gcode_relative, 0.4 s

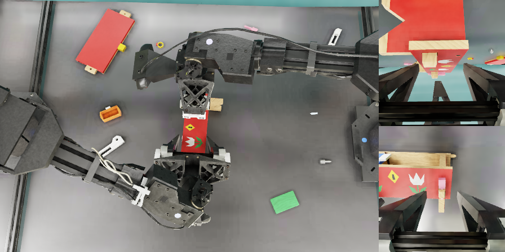R 83 15 105, -1 -1 -100, 100 -4 -1, 41. L -26 21 83, 71 0 -70, 2 100 2, 60. Camera -173 14 812, 25 2 -97, 3 -100 -1

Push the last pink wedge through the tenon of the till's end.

T1 G91 G1 X0.2 Y-0.3 Z25.5 A0.0 B0.0 C0.0 S42.3
T2 G91 G1 X0.4 Y-0.2 Z-0.7 A0.0 B0.0 C0.0 S60.6
